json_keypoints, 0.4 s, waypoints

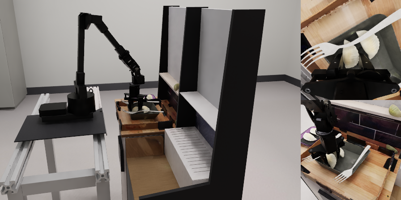R 220 49 29, -1 -1 -100, 87 -50 0, 30. Camera 45 -1062 451, 20 92 -33, 98 -21 0
{"arm": {"points": [220.5, 49.6, 149.0, 198.0, 61.0, 29.0, 241.6, 36.0, 29.0]}}

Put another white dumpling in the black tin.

{"arm": {"points": [220.5, 49.6, 149.0, 191.5, 64.7, 29.0, 248.1, 32.3, 29.0]}}
